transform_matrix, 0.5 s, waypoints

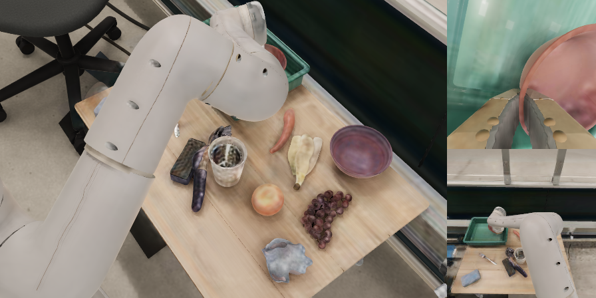R 739 140 61, 31 10 -94, 91 27 33, 9. Camera 83 -506 1046, 37 43 -82, 76 -65 1
matrix: -0.289 0.905 0.311 0.739 0.957 0.271 0.100 0.140 0.006 0.327 -0.945 0.061; gripper: 0.009

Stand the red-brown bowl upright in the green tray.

matrix: -0.289 0.906 0.310 0.738 0.957 0.272 0.097 0.140 0.004 0.325 -0.946 0.045; gripper: 0.044
